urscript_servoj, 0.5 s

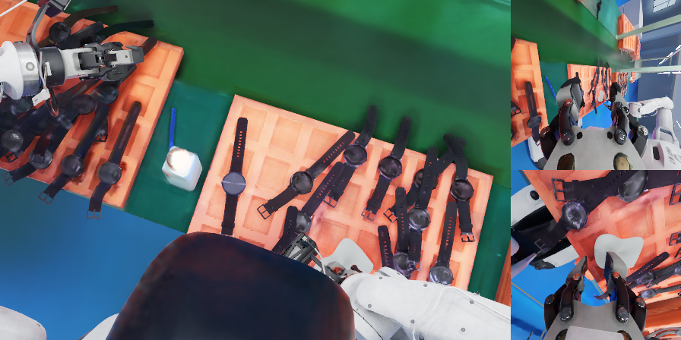R joints 14 -45 -48 -130 -13 23 39, 240 -123 71, 11 25 -96, 91 -42 0, 31. L joints 81 -48 -105 -105 -9 16 -68, 452 296 293, 57 -67 -47, 0 -58 82, 49. Camera 146 -20 1218, 21 7 -97, 33 -94 0
servoj([0.2364, -0.7810, -0.8338, -2.2638, -0.2190, 0.4092, 0.6723]) # right
rq_move(190) # right
servoj([1.4165, -0.8396, -1.8352, -1.8324, -0.1541, 0.2750, -1.1919]) # left
rq_move(150) # left

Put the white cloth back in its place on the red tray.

servoj([0.5537, -0.3479, -0.9000, -2.3375, -0.2939, 0.0121, 0.8758]) # right
rq_move(85) # right
rq_move(148) # left
